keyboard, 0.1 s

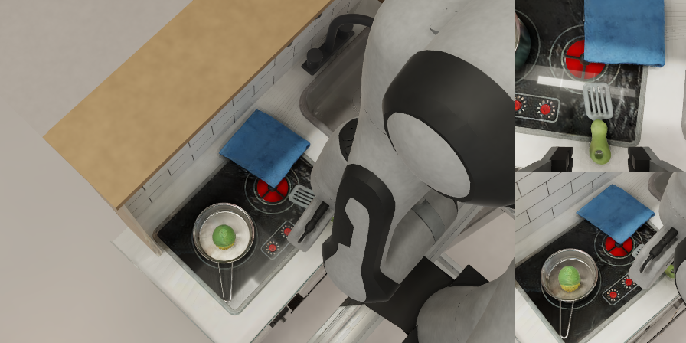R 110 971 263, -6 100 4, 58 0 82, 40. Camera 1036, 0 95 30, 100 0 0

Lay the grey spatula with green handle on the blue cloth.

> f12 z2
